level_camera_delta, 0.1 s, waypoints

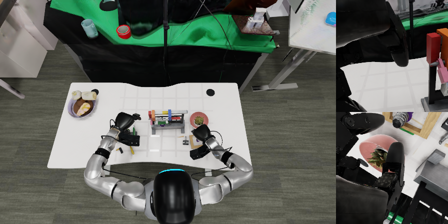R 163 999 303, 12 98 14, -73 -1 69, 27, tips -8 69 128, 0 106 126, -44 50 62. L -190 890 333, 25 96 11, -61 24 -75, 74, tips -18 -43 127, -21 -129 126, -52 -47 58. Camera 1077, -2 91 42, 100 2 0

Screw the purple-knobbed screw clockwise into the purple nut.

R501515500500499499499t500501500i500499500 L501500501501500499505t500499500i500501500
